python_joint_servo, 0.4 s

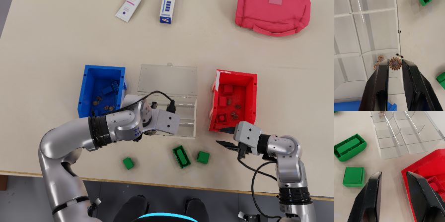R joints -27 -54 7 1 22 15 75, 277 -123 75, 17 83 -52, 98 -17 6, 28. L joints -88 47 -71 -9 -19 61 -64, 273 67 66, -2 -20 -98, -100 7 1, 14. Camera 112 6 767, 30 4 -95, 13 -99 0
right.servo_j([-0.474, -0.950, 0.130, 0.019, 0.391, 0.261, 1.304])
right.gripper.move(0.028)
left.servo_j([-1.530, 0.822, -1.244, -0.165, -0.333, 1.063, -1.124])
left.gripper.move(0.014)

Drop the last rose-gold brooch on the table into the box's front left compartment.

right.servo_j([-0.885, -0.974, 0.414, 0.253, 0.200, 0.394, 1.348])
right.gripper.move(0.027)
left.servo_j([-1.450, 0.815, -1.281, 0.052, -0.274, 0.856, -1.108])
left.gripper.move(0.000)
